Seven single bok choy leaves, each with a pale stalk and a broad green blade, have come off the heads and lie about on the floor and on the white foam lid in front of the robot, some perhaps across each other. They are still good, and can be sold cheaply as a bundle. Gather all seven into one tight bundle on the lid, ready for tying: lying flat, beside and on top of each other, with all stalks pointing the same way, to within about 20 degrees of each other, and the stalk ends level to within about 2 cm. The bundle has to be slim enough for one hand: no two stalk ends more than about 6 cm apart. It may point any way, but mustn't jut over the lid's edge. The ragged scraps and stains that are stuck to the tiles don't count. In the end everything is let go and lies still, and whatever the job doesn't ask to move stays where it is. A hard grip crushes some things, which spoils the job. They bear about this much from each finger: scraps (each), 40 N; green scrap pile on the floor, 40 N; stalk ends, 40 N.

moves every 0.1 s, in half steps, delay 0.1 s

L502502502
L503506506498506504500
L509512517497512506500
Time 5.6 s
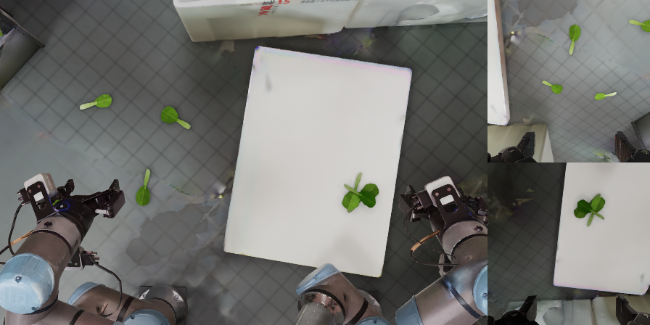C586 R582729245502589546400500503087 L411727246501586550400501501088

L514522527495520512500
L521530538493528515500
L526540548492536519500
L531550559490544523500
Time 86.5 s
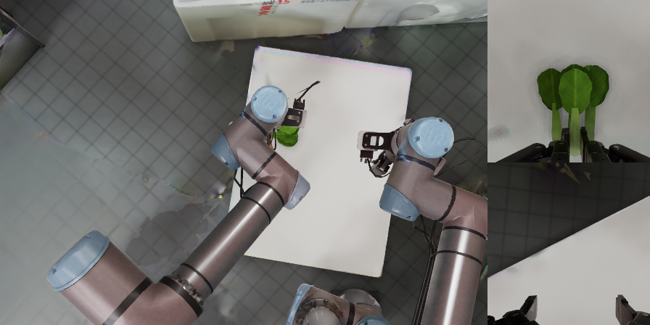C586 R575786268500600500441501419087 L501807286500600500486500401021

L500504500
hold
hold
hold
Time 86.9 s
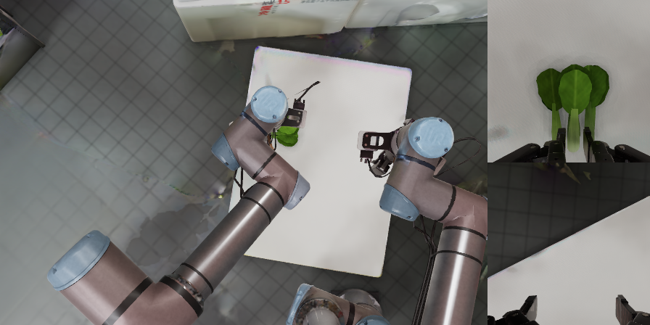C586 R575786268500600500441501419087 L501808286500600500486500401022

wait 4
L500490500
L500480500
L500470500
L502460502
L502454502500500500540
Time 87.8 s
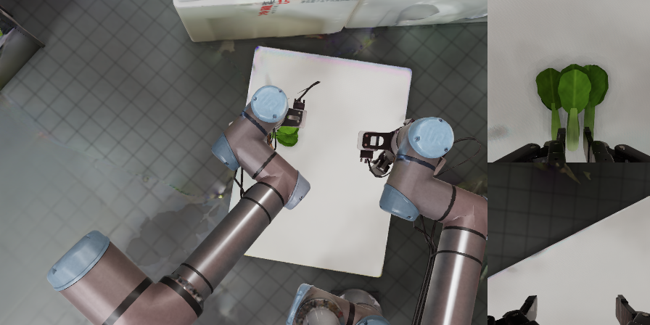C586 R575786268500600500441501419087 L501806286500600499486499401022

L502454502500500500540
L502452502500500500540
L502452502500500500540
L500462502502500500540
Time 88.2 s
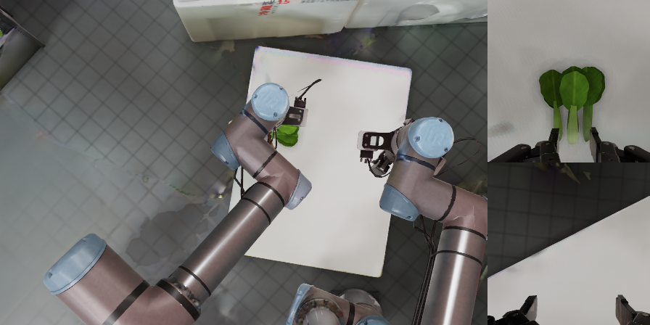C586 R575786268500600500441501419087 L501801286499600499486499401051

L500474500502500500537
L500482500502500500525
L502488500500500500525
L502492500500500500512
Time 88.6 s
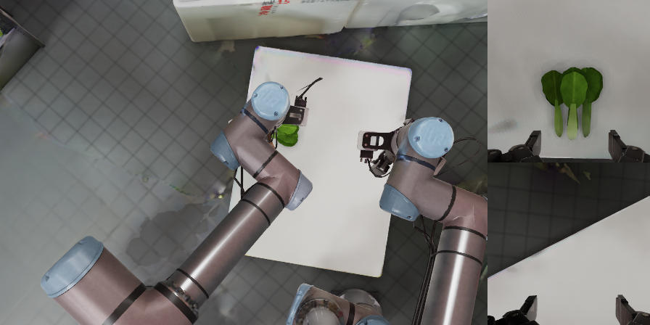C586 R575786268500600500441501419087 L501798286499600499486499401087

L502494502
L502496500
L500496500
hold
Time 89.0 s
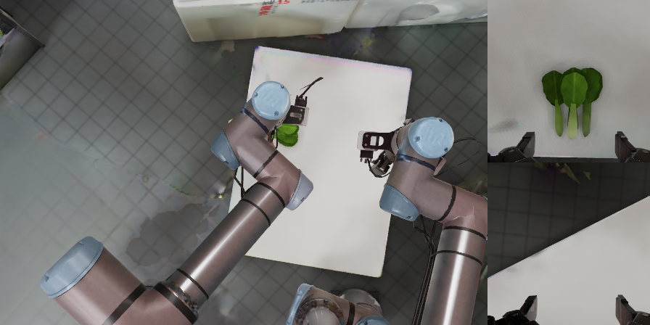C586 R575786268500600500441501419087 L501798286499600499486499401088

hold
hold
L479470488
L432408456500496500500
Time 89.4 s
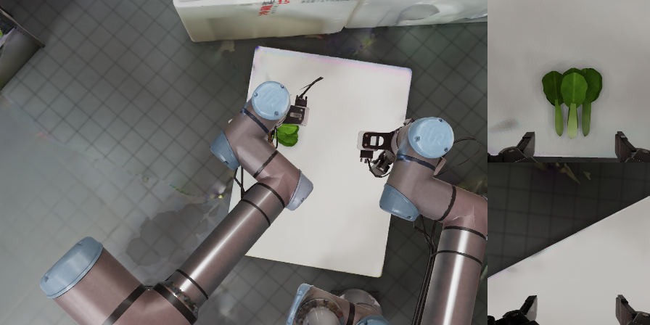C586 R575786268500600500441501419087 L501797286499600499486499401088

L383350419500494500500
L368342406500492500500
L392376422
L427422445
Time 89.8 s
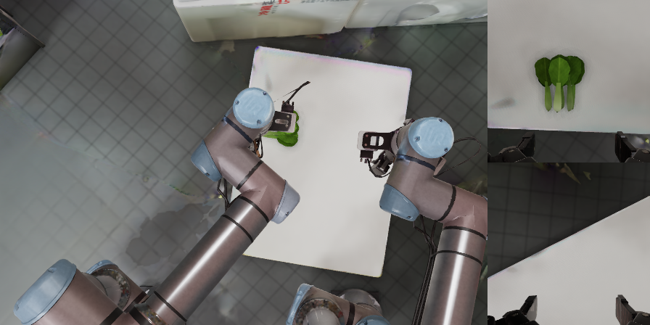C586 R575786268500600500441501419087 L489780278500600500488500401088

L459460468
L477482484
L489494493
L492500497
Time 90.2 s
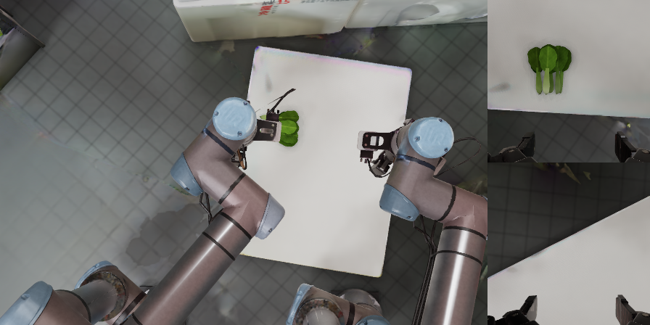C586 R575786268500600500441501419087 L484775274500600500489500401088

L496502500
hold
hold
hold
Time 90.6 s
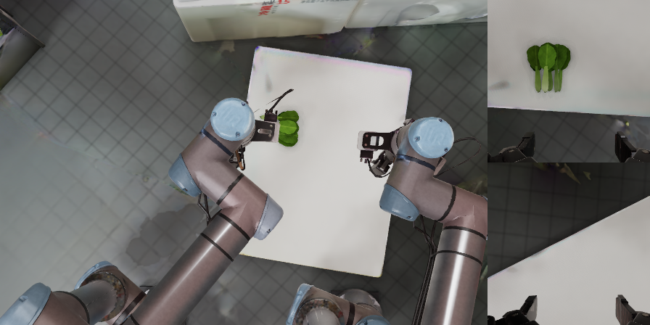C586 R575786268500600500441501419087 L483775274500600500490500401088

hold
hold
hold
hold
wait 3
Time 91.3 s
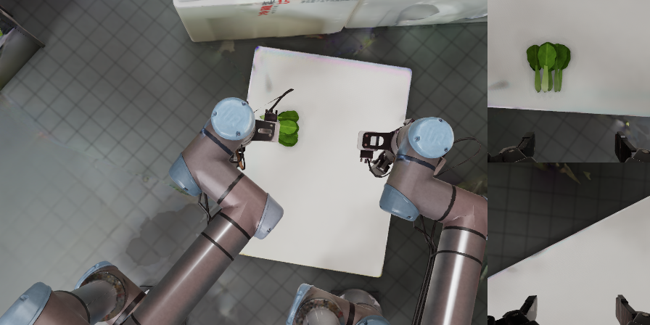C586 R575786268500600500441501419087 L484775274499600499490499401088

hold
hold
hold
hold
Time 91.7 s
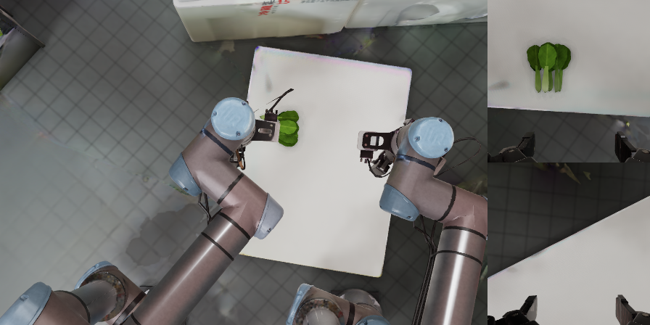C586 R575786268500600500441501419087 L484775274499600500490499401088

done
